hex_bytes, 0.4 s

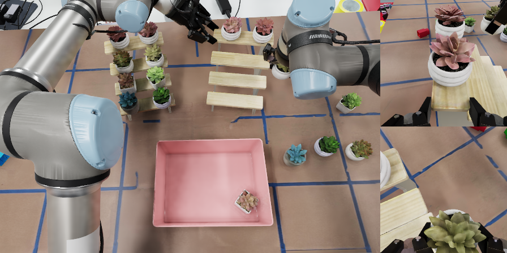R 256 627 466, 15 95 26, 84 2 -55, 60. L 54 624 614, 76 64 -11, -14 0 -99, 51. Camera 802, -4 91 41, 100 4 0

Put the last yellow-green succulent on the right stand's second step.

7E83437EE94B88640CC3D800800800800800800DEE
